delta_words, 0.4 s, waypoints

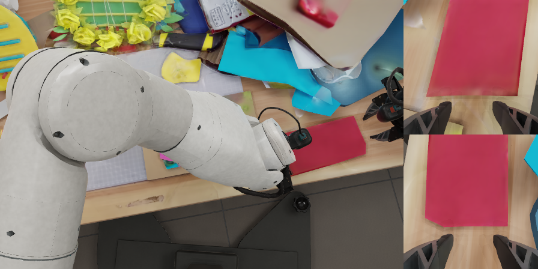R 358 864 219, -32 94 -10, -28 0 96, 40. L 147 864 154, 30 94 13, 42 -1 -91, 40. Camera 893, -1 97 23, 100 1 0

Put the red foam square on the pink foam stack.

R left 3 down 22 near 1 tipaway 0 close 1 L right 2 down 21 away 2 tipaway 0 close 1
